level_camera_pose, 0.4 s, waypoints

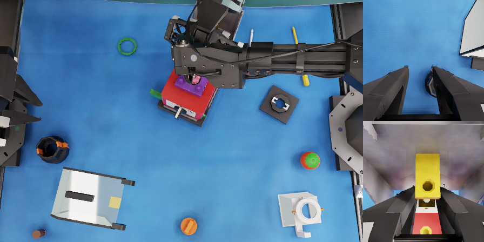R 75 637 342, 31 72 62, 90 -2 -43, 16. L -257 563 146, 49 87 -1, 0 -1 -100, 22. Camera 790, 1 97 22, 100 -1 0
R519659336531572562590498457016 L436641287549587499500499400022

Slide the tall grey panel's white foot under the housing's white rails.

R517659332530572562591499458000 L436641287549587499500499400024
